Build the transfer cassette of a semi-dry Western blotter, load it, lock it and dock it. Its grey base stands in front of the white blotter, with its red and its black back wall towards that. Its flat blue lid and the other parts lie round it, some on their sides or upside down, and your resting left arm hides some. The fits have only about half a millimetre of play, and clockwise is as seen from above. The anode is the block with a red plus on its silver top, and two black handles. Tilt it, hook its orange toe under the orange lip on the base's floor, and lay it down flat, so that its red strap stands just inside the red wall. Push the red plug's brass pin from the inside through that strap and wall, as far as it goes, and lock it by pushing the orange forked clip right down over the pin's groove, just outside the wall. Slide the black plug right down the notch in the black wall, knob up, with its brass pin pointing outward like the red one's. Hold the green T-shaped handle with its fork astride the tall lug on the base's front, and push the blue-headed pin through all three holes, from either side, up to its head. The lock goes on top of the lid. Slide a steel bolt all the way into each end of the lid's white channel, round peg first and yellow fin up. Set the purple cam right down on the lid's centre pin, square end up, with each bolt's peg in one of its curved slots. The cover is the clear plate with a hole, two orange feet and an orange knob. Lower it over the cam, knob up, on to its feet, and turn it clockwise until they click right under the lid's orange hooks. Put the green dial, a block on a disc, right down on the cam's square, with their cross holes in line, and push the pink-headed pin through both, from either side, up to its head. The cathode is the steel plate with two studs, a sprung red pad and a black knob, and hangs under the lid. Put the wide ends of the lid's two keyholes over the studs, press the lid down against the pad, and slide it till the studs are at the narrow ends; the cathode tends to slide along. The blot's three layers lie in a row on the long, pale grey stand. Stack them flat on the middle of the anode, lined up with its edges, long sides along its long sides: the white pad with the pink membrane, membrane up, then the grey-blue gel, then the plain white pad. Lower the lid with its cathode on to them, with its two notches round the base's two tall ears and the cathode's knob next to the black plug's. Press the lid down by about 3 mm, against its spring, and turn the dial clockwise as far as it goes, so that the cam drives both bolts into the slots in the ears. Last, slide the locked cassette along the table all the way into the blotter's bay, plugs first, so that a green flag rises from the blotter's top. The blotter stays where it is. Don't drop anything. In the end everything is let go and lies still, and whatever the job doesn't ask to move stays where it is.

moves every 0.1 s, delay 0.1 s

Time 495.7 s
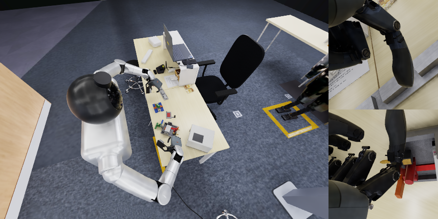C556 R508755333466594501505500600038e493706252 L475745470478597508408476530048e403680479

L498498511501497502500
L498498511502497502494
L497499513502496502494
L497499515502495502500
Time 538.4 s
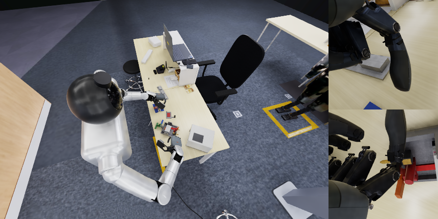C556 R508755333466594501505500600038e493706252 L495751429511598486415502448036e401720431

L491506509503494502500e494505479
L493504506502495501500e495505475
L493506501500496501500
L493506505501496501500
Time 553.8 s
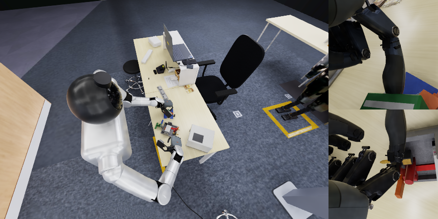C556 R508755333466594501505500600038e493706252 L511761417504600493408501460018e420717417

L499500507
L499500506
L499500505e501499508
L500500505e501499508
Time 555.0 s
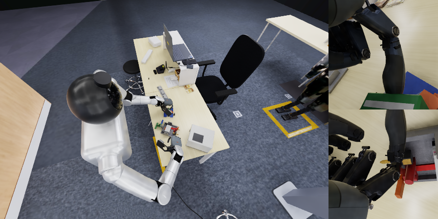C556 R508755333466594501505500600038e493706252 L511761421504600493408501460018e420717421

L499500504
L499501502
L499501502
L499501502
L499501502
L499501502
hold
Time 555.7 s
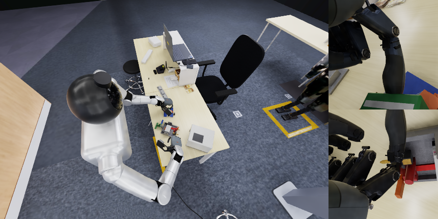C556 R508755333466594501505500600038e493706252 L511761422504600493408501460018e420717421

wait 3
L500500500500505501490
L500500500500511501490
L501499500501513500490
L501499500501512500490
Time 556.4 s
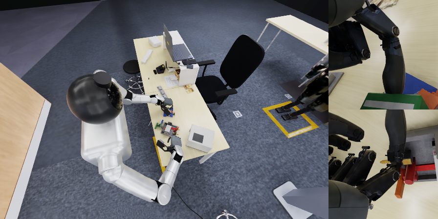C556 R508755333466594501505500600038e493706252 L511761422503600492406500467018e420716424

L501488500501507500490
L501478500
L502471490500502499490
L503468482499504498490
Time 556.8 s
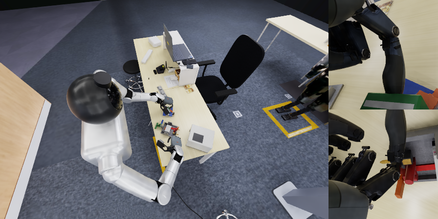C556 R508755333466594501505500600038e493706252 L510757422500600494403499477018e420716427

L503476480499504497490
L503487482499503498490
L501492482499503499490
L502491482500503499490
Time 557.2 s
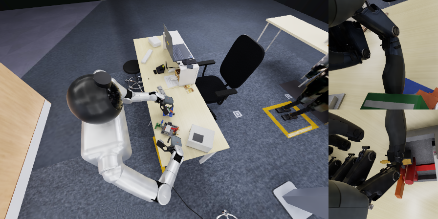C556 R508755333466594501505500600038e493706252 L510750416501600493402499481018e420716426

L502491482500503499490
L502491483500503498490
L502491484500503498490
L502493484499503499490
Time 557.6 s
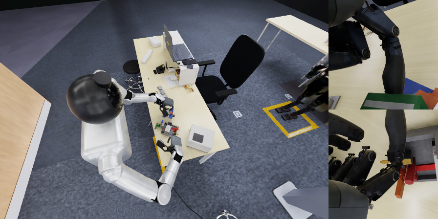C556 R508755333466594501505500600038e493706252 L510748410501600493401499485018e421716423

L502492483499503498490
L502492482500503498490
L502492482500504499490
L502492482499504499490e504499498
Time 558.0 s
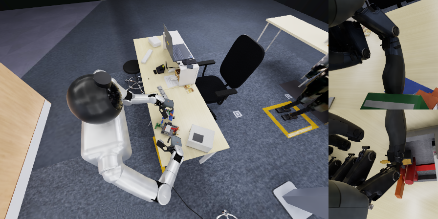C556 R508755333466594501505500600038e493706252 L510747405501600493401500487018e421716421

L503490483499503498490
L503491485500503497490
L503492484500503498490
L502493482500503498490
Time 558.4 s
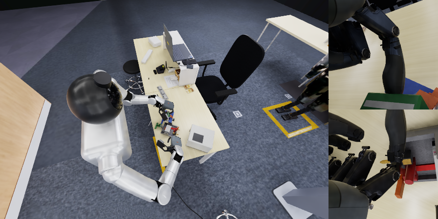C556 R508755333466594501505500600038e493706252 L509746399500600492400500492018e422716420

L502493481500503498490
L502493482499503498490
L502494482499503499490
L502494482500503499490
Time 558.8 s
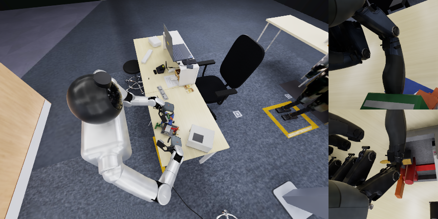C556 R508755333466594501505500600038e493706252 L509745394501600493400500495018e422716418

L502494484500503498490
L502494484499503498490
L502495483499503498490
L502495483500503498490
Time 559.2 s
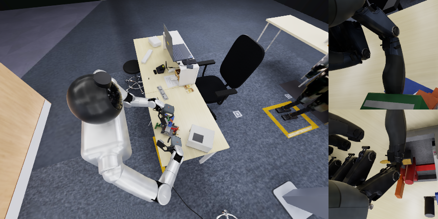C556 R508755333466594501505500600038e493706252 L509744388500600492400500499018e423716415

L502495484500503499490
L502495486499503499490e505497500
L503494487499502498490e505498501
L503495490500502498490
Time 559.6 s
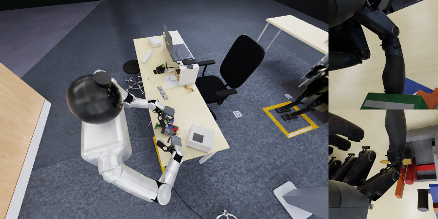C556 R508755333466594501505500600038e493706252 L509744382500600492400500502018e424715414

L502496491
L502495490
L503494490500502498490
L503495492
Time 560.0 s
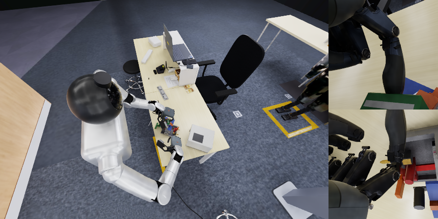C556 R508755333466594501505500600038e493706252 L509744380500600492400500503018e425715414

L503496493
L502497493
L502497493499502499490
L502498493
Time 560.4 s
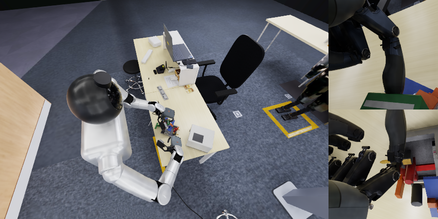C556 R508755333466594501505500600038e493706252 L509745378500600493400501504018e425715413

L502497493
L502497493
L503497493
L502497493
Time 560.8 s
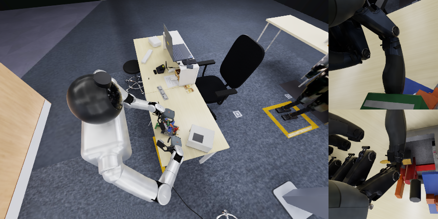C556 R508755333466594501505500600038e493706252 L509746377500600492400500505018e425715413

L502497493e503498504
L502498494499502498490e504498505
L503498497
L503497496
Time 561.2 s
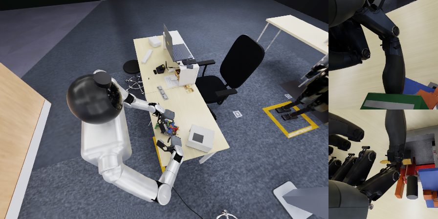C556 R508755333466594501505500600038e493706252 L508746376500600492400500506018e426714413

L503497495
L502497494
L502496494
L502496495
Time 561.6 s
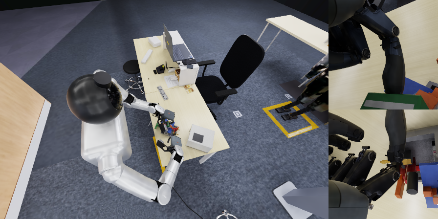C556 R508755333466594501505500600038e493706252 L509747375500600492400501506018e426714413

L502496496
L502496496
L502495496
L502496498
